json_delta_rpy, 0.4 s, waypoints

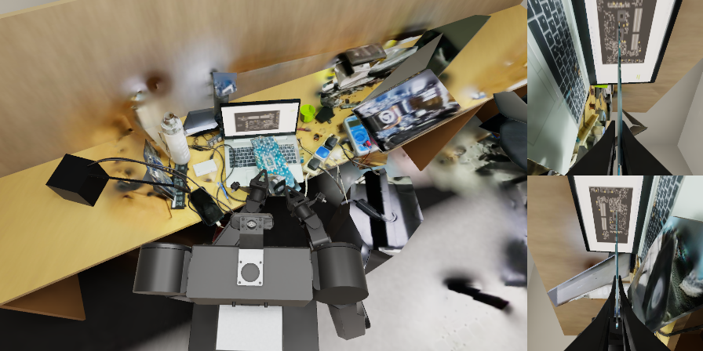R 382 -119 106, 86 51 0, 0 0 -100, 11. L 454 -29 102, 97 -25 -1, 1 0 100, 5. Camera -149 -18 1205, 47 -1 -88, 2 -100 2

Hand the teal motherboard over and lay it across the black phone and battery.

{"right": {"position": {"x": -1.0, "y": -0.8, "z": -1.3}, "rotation": {"roll": 0.0, "pitch": 0.1, "yaw": 0.0}, "grip": 0.30}, "left": {"position": {"x": 0.3, "y": -0.2, "z": -1.2}, "rotation": {"roll": 0.1, "pitch": 0.1, "yaw": 0.1}, "grip": 0.00}}
